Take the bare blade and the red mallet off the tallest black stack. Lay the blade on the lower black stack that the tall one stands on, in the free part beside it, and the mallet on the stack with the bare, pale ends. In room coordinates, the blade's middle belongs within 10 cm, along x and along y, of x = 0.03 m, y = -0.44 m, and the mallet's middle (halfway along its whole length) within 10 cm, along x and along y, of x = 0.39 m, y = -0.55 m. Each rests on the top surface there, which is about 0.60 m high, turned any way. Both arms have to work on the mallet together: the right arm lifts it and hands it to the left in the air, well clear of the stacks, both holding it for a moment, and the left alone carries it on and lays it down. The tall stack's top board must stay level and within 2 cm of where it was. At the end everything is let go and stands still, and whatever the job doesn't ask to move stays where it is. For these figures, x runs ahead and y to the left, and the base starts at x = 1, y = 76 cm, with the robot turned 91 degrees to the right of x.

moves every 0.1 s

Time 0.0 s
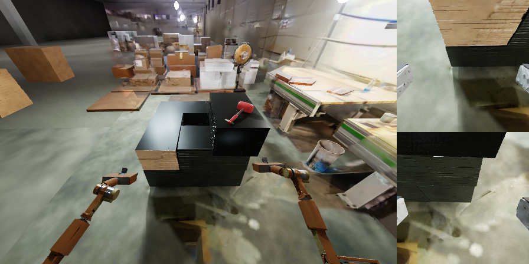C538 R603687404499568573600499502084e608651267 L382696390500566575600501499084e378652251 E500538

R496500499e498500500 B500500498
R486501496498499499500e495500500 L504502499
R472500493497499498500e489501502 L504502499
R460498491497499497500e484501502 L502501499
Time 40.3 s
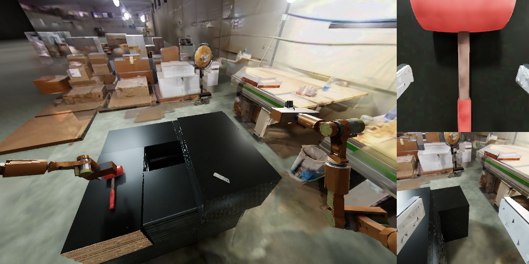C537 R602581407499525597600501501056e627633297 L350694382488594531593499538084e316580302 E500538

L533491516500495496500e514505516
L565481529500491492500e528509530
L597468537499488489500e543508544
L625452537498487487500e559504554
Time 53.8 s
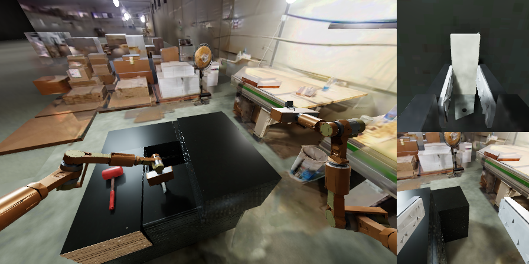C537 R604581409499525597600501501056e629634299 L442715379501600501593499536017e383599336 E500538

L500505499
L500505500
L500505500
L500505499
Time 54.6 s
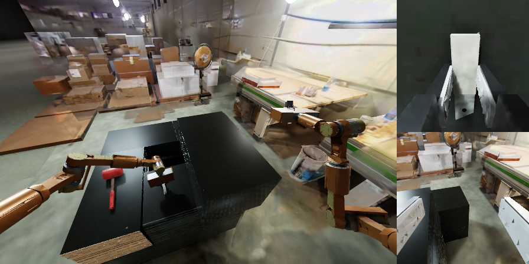C537 R604581409499525597600501501056e629634299 L442718379501600501593499536017e385601335 E500538

L500502499
hold
hold
hold
L500501500499500500534
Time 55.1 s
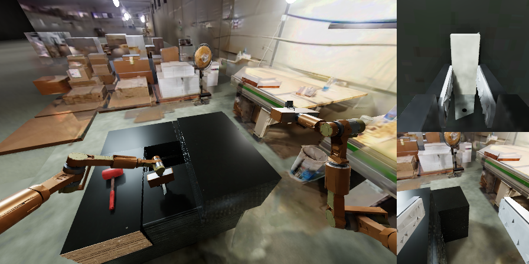C537 R604581409499525597600501501056e629634299 L442719379501600501593499536025e385601335 E500538

L500501500499500500534
L500500499500500500516
hold
hold
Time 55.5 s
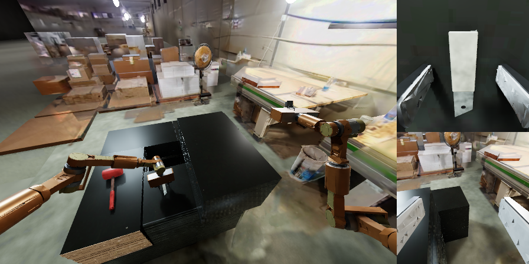C537 R604581409499525597600501501056e629634299 L442719379501600501593499535050e385601335 E500538

hold
L500495500500500500520
L500489500500500500520
L500486501
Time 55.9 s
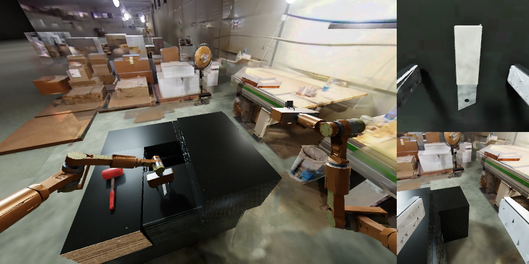C537 R604581409499525597600501501056e629634299 L442717378501600500593499535070e384600335 E500538

L500492501
L500492500
L500488500
L500486501
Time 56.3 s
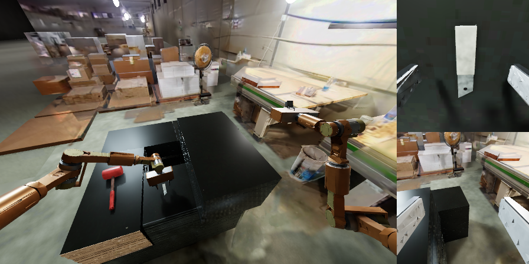C537 R604581409499525597600501501056e629634299 L442712378501600500593499535070e381598336 E500538

L500486501
L500486501
L499486500
L499492500
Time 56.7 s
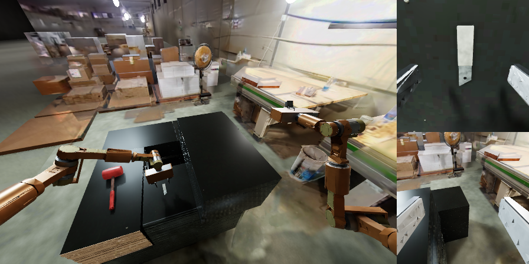C537 R604581409499525597600501501056e629634299 L442706378501600500593499535070e379594338 E500538

L500492500
L500488500
L500486501
L500486501
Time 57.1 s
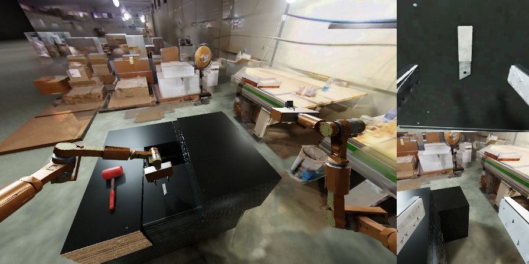C537 R604581409499525597600501501056e629634299 L442701378501600500594499535070e377592339 E500538

L500486501
L500486500
L500492500
L500492501
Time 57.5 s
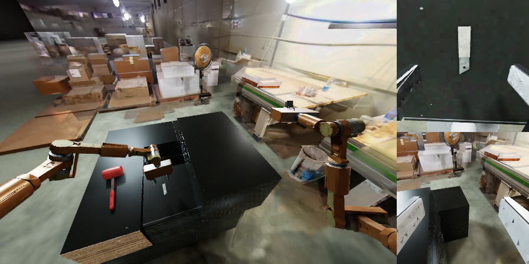C537 R604581409499525597600501501056e629634299 L442696378501600500594499535070e375589340 E500538

L500488500
L500486500
L500492500
L500498501
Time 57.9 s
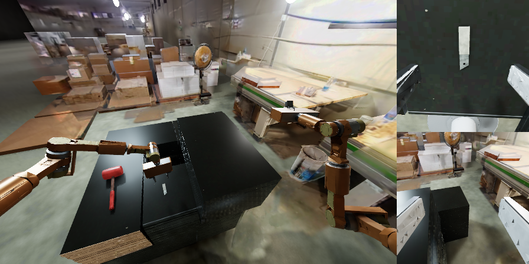C537 R604581409499525597600501501056e629634299 L442692378501600500594499535070e374587340 E500538

hold
hold
hold
hold
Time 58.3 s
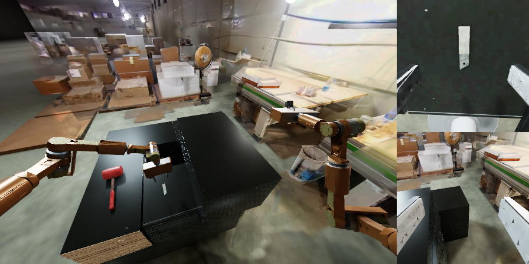C537 R604581409499525597600501501056e629634299 L442692378501600500594499535070e374587340 E500538

hold
hold
hold
hold
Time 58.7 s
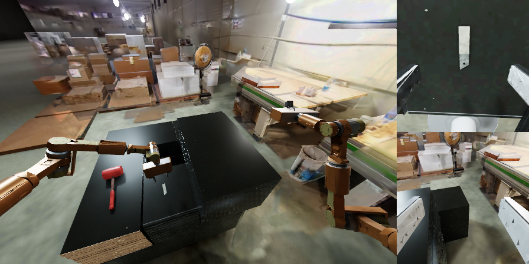C537 R604581409499525597600501501056e629634299 L442692378501600500594499535070e374587340 E500538

hold
hold
hold
hold
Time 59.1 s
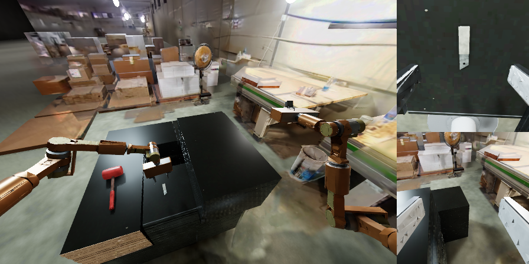C537 R604581409499525597600501501056e629634299 L442692378501600500594499535070e374587340 E500538

done
